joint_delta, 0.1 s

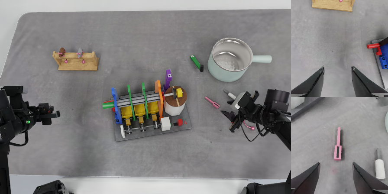R joints -15 87 39 -13 -42 -57, 327 -272 46, 47 53 -71, 78 -62 5, 42. L joints 19 54 58 -57 19 10, 251 332 214, 59 -9 -80, 2 -99 12, 33. Camera -1 2 866, 41 4 -91, 2 -100 -3

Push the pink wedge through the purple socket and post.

R487508495513475520501 L500500500500500500501
